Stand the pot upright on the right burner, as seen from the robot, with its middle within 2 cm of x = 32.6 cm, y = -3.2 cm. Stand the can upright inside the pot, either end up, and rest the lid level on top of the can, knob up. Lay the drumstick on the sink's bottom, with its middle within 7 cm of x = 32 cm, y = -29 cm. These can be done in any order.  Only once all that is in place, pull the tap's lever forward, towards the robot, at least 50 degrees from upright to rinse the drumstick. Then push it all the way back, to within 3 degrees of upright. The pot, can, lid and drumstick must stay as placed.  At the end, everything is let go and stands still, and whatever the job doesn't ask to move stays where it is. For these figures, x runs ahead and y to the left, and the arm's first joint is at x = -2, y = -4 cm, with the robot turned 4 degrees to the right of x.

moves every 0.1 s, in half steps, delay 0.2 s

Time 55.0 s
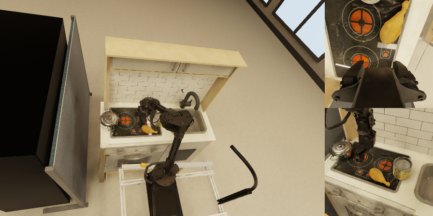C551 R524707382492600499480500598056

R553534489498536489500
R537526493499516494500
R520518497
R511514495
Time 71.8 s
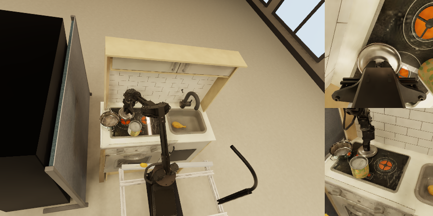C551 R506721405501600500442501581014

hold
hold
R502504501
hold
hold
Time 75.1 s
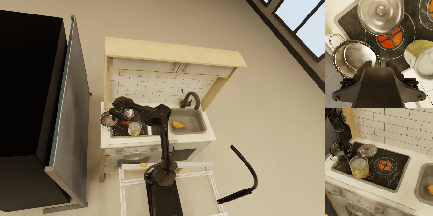C551 R496714383500600500406500534029

hold
hold
R502524494498500499500
R504548488495498496500
R504546491495498496500
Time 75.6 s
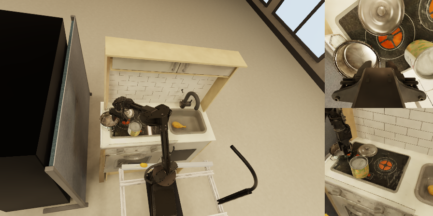C551 R496714383500600501406500534029

R501538496498500499500
R500520500
R501510498
R501508496
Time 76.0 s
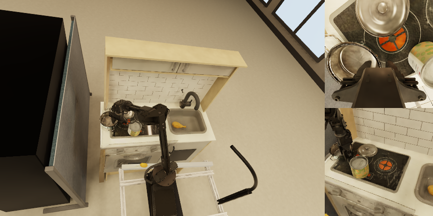C551 R496719383500600501406499534029

R502508497
R502508497
R502508497
R503506500
R501504498
hold
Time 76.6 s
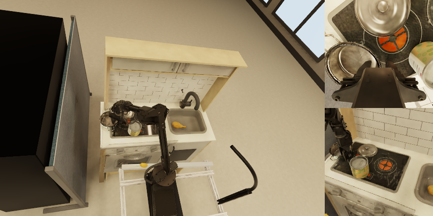C551 R496720383500600501406500534029

hold
R500502500500500500471
R501502498500500500471
R501502498500500500484
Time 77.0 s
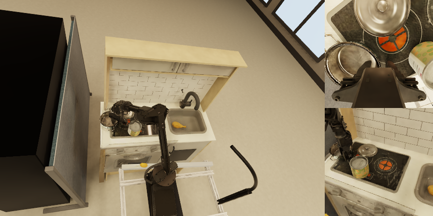C551 R496721383500600500406500534016

R499500502499500502492
R500500500498500499492
R500500500500500500492
R493470510504500505492
R487442515509500509492
R503414520508502506492
R519392519505502504491
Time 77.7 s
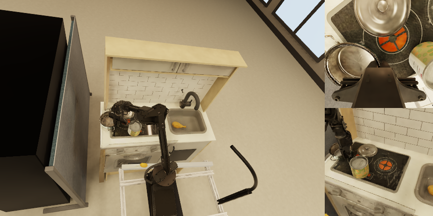C551 R496720383500600501406500533009

R547418517502500501492
R571454517498502499492
R606480528498504499492
R625490536500502503492
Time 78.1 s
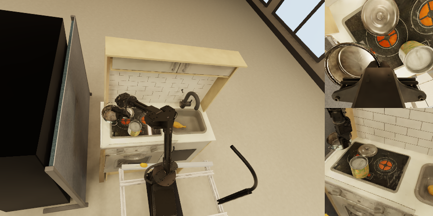C551 R500706384499600501405499530009

R639490544502504504492
R644490547505504504492
R631494538502504501492
R619496527497506500492
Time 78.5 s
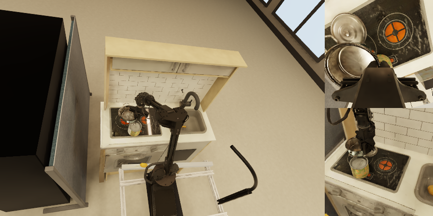C551 R523706389501600498403501524009

R585532512494506501492
R558568505493506503492
R530578502496504502492
R514572501499504502492
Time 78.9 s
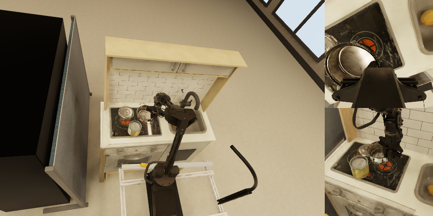C551 R543710394501600498403501523009

R506542509504504501492
R502522511506502502492
R501506508504504501491
R503504502
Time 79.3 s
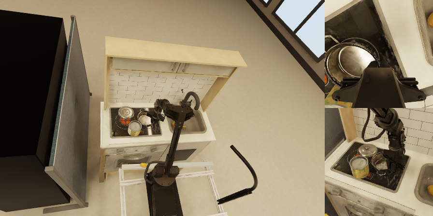C551 R544720394500600499403501523009

R504502501
R504502501
R504502501
R504504501
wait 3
R501502498500500500520
R501502498500500500520
R500498500500500500515
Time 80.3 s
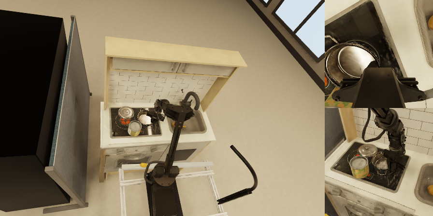C551 R545721395500600499403500524012

R498492503
R499494502
R498494503
hold
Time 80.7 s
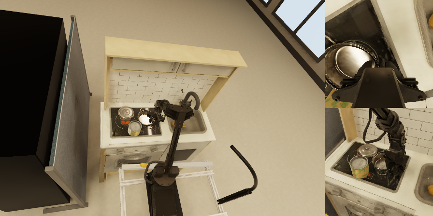C551 R545722395500600499403501524027

R494466505506500502500
R487434508510500503500
R469410485509486501529
R458408455501474498529
R430438422498460499517
R410468403500450500500
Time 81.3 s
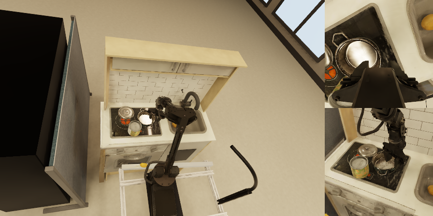C551 R543710393499600502403499523046

R406494397498452499500
R410506403498456499500
R435516433500470500500
R456518458503482500500
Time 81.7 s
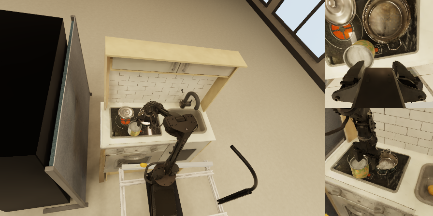C551 R528705375500600499400500496055

R479512482503494500500
R491504491
hold
hold
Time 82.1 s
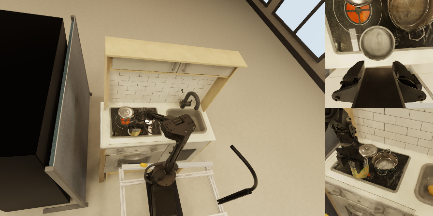C551 R521708368499600500401499488055

hold
hold
hold
hold
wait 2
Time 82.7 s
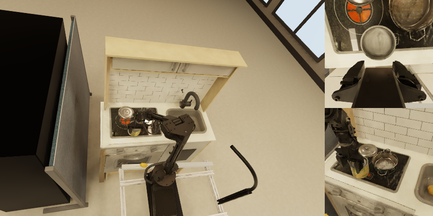C551 R521708368500600500401500486055

R503526492494498498500
R505550486491498496500
R502550497494500498500
R495538516500500503500
R494518525
